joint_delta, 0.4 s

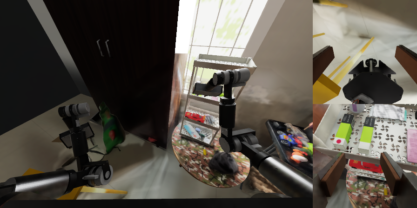R joints 156 -96 -98 -89 -14 115 15, 727 -314 561, 66 -19 -73, -28 -96 0, 43. L joints -117 -109 86 -114 33 143 -21, 474 469 335, -10 1 -99, 66 -75 -8, 74. Torso joints 440. Base. Camera 131 0 967, 78 1 -63, 0 -100 -2

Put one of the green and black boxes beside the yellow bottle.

R530509529586503439487501
